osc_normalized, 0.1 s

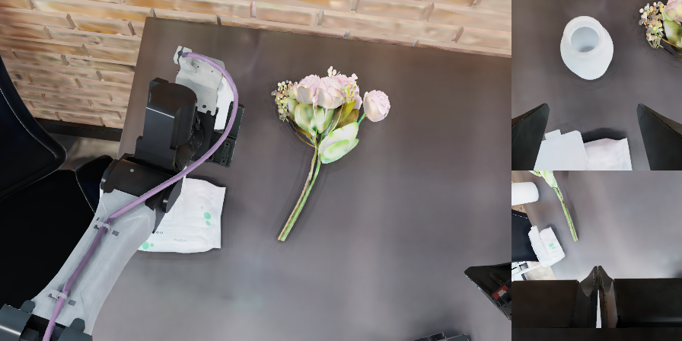R 118 -339 171, 72 18 -67, -54 -46 -71, 0. L 429 -5 133, 67 -41 -62, -52 -86 1, 86. Camera 49 -11 1056, 30 -6 -95, -20 -98 0

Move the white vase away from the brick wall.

[0.000, 0.000, 0.000, 0.000, 0.000, 0.000, 1.00, 0.051, -0.021, -0.044, 0.000, -0.006, 0.010, -1.00]
